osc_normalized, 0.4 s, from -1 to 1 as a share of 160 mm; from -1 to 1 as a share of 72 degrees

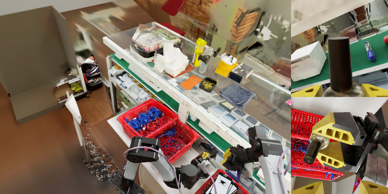R 266 -63 306, -6 57 -82, -99 -14 -3, 31. L 296 2 216, 99 -16 4, -14 -91 -38, 33. Camera -323 -65 1126, 58 44 -68, 60 -80 0

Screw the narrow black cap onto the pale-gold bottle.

[-0.005, 0.017, -0.036, -0.010, 0.019, 0.004, 0.32, 0.448, 0.134, -0.131, -0.186, 0.056, -0.005, 1.00]
